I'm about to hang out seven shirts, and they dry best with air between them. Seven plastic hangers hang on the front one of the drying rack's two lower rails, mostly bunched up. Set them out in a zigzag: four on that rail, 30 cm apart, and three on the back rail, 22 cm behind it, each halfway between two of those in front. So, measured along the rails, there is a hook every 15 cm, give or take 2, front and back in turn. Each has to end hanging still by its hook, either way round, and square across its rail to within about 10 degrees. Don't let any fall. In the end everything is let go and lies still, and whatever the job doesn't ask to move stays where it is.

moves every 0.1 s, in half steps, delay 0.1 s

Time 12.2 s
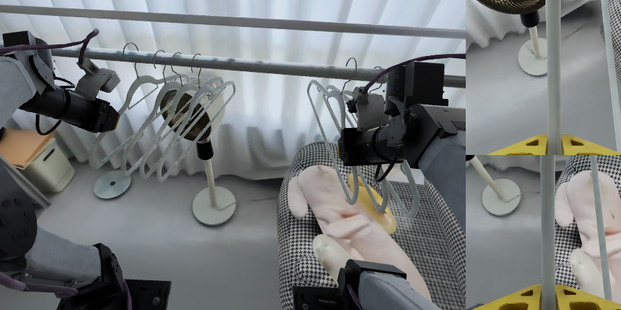C548 R557596341498578562600500504005 L428594363526578557591500458006

R482494508503536500495 L425500515503474500494
R495494511504540498495 L420498521504478501494
R485494513504536498495 L409496524504478501494
R491492513504530498495 L428494521506484503494
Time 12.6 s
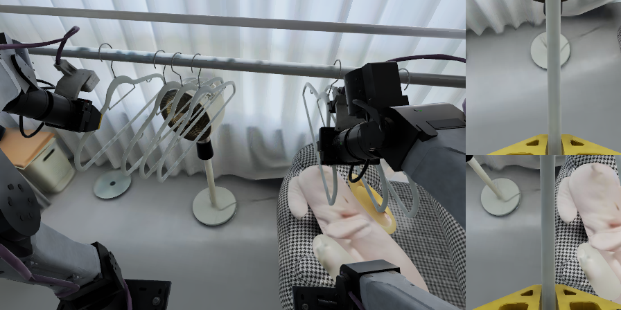C548 R549596341503579561600500496005 L417595364519579558596498472006

R503490511506528497495 L440494517506488503494
R510490510507522498495 L448496514506492503494
R509492508507518498495 L447496516506492503494
R506492508506514497495 L452498516506494503494
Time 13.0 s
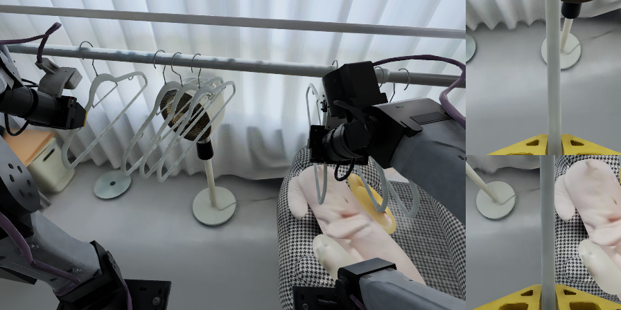C548 R547597342508579560599500487005 L407595366514579559598498480006

R503494508506512497495 L461496513506496503494
R503494508506510497495 L465496514507498504494
R506492508506508497495 L472494512509500503494
R507492507506508497495 L473496511509500503494
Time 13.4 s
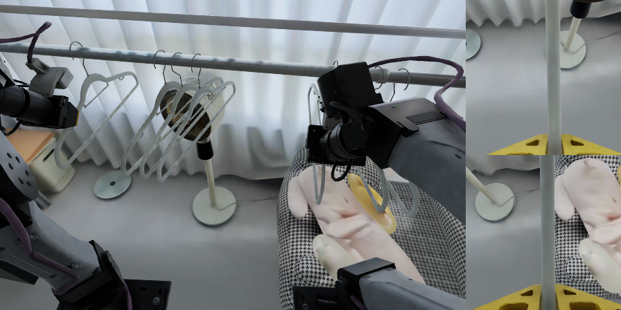C548 R547597342509579560599500485005 L403595366512580559598498483006

R506492508506508497495 L472496512507502501494
R506492508506508497495 L471496514507502501494
R506492508504506496495 L475496515507504501494
R509492508504506496495 L485496510507504501494
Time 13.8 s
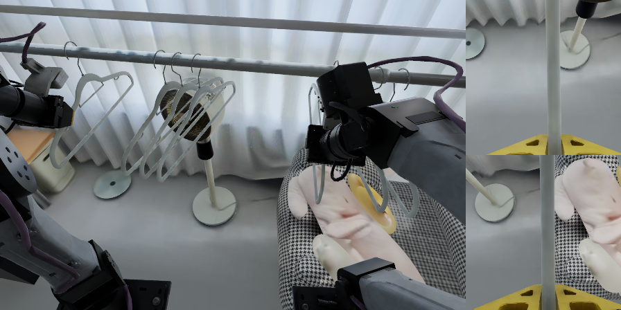C548 R547597342509579560599501485005 L400595367511580560599499484006

R509492508504506496495 L490496507507504501494
R507492507506506497495 L493494507507504501494
R507492507506506497495 L493494507508504500494
R507492507506506497495 L493494507508504500494
R507492507506506497495 L493494507508502500494
R507492507506506497495 L493496507506502500494
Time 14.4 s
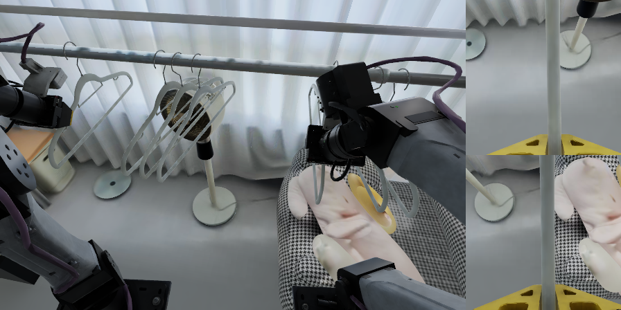C548 R547597342509579560599500485005 L400596367511580560599499483006

R506492508506506497495 L493496507506502500494
R504492507504504498495 L493496507506502500494
R502492507 L493496507506502500494
R500494506 L493496507506502500494
